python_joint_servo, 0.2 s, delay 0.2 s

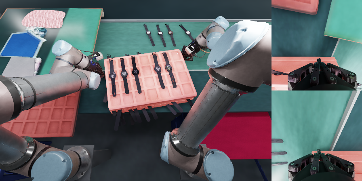R joints 67 -56 93 -113 -69 -124, 630 -324 29, -7 42 -90, -99 -16 0, 0. L joints 74 -74 127 -154 -112 63, 492 197 49, 7 -43 -90, 99 16 0, 0. Camera 73 1 759, 40 -1 -91, -1 -100 1
right.servo_j([1.171, -0.983, 1.621, -1.965, -1.206, -2.162])
right.gripper.move(0.000)
left.servo_j([1.290, -1.285, 2.208, -2.695, -1.959, 1.102])
left.gripper.move(0.000)

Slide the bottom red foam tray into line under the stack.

right.servo_j([1.165, -0.981, 1.617, -1.961, -1.207, -2.167])
left.servo_j([1.299, -1.289, 2.211, -2.689, -1.958, 1.111])
